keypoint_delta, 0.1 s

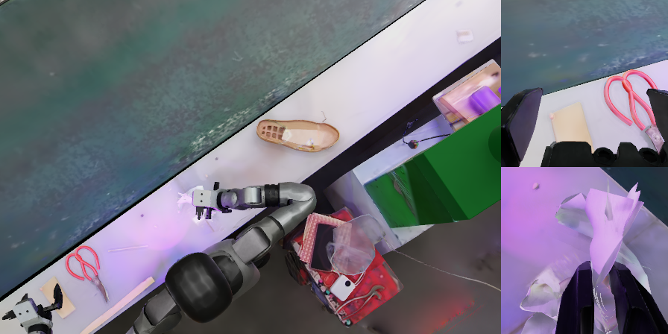R -164 1418 117, -75 66 2, 4 1 100, 13. L -571 1325 -139, -23 60 77, 96 -1 29, 81. Camera 1468, 0 99 15, 100 0 0

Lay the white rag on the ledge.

R500500500499500460502501540 L507503507496502501495488507
